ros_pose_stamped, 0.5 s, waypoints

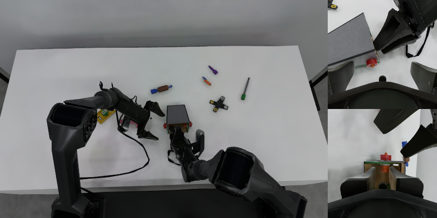R 291 18 51, 78 29 -56, 57 4 82, 23. L 308 77 72, -24 -67 -70, -97 23 11, 98. Camera 20 38 954, 38 2 -93, -1 -100 -2
right_pose: {position: {x: 0.2910, y: 0.0183, z: 0.0510}, orientation: {x: 0.561, y: 0.681, z: 0.407, w: 0.237}}
right_gripper: {position: 0.0226}
left_pose: {position: {x: 0.3083, y: 0.0770, z: 0.0715}, orientation: {x: 0.588, y: -0.712, z: 0.198, w: 0.330}}
left_gripper: {position: 0.0979}

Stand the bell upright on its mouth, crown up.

right_pose: {position: {x: 0.2855, y: 0.0123, z: 0.0550}, orientation: {x: 0.568, y: 0.673, z: 0.405, w: 0.244}}
right_gripper: {position: 0.0219}
left_pose: {position: {x: 0.3104, y: 0.1121, z: 0.0844}, orientation: {x: 0.443, y: -0.847, z: 0.152, w: 0.253}}
left_gripper: {position: 0.0993}
